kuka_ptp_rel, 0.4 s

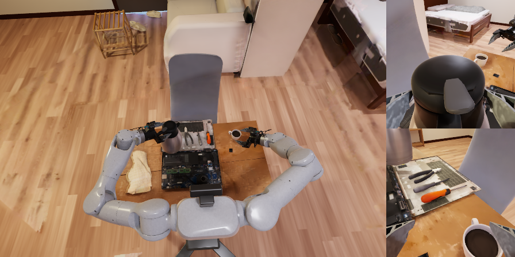R joints 13 -34 -67 -72 96 -31 42, 495 -268 140, 48 74 -47, 84 -54 0, 83. L joints 54 -24 -54 -93 -54 20 -47, 495 182 270, 46 -79 -41, -86 -51 1, 79. Camera -90 40 1285, 50 -1 -87, -6 -100 -2

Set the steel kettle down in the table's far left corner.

R: PTP_REL {A1 -10.66, A2 -1.07, A3 2.69, A4 8.69, A5 6.70, A6 -1.82, A7 -2.45}
L: PTP_REL {A1 5.44, A2 3.81, A3 -3.45, A4 -3.00, A5 -6.57, A6 1.94, A7 14.12}
L: GRIP(38.3)
